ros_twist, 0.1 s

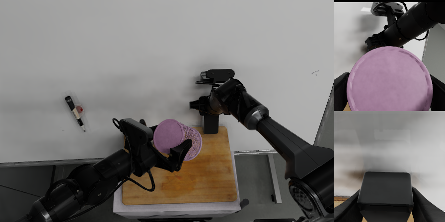R 363 -117 84, 30 1 -95, 1 -100 -1, 45. L 230 9 204, 63 -68 -37, -56 -73 38, 85. Camera 14 15 813, 43 1 -90, -2 -100 -2

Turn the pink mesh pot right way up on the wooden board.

right_twist: {linear: {x: -0.008, y: 0.005, z: 0.010}, angular: {x: 0.00, y: 0.00, z: 0.00}}
right_gripper: {position: 0.042}
left_twist: {linear: {x: 0.017, y: 0.053, z: 0.058}, angular: {x: -0.65, y: 0.13, z: 0.27}}
left_gripper: {position: 0.075}
